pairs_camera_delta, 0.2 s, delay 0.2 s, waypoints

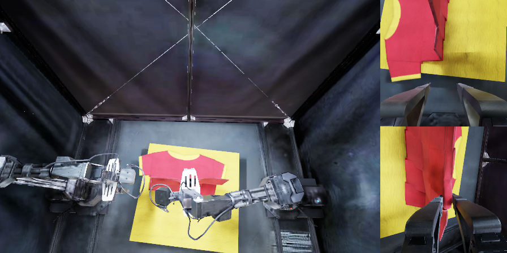R -12 210 803, -16 -5 99, -1 -100 -6, 11. L -250 233 869, 40 40 82, 0 90 -44, 39. Camera 1137, 2 -44 -90

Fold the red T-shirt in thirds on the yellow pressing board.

R: position x=-3 y=+5 z=+5 rotation rx=+0.0 ry=+0.8 rz=-0.2 grip=-11 | L: position x=+0 y=+0 z=+0 rotation rx=+0.1 ry=-0.3 rz=-0.2 grip=+1
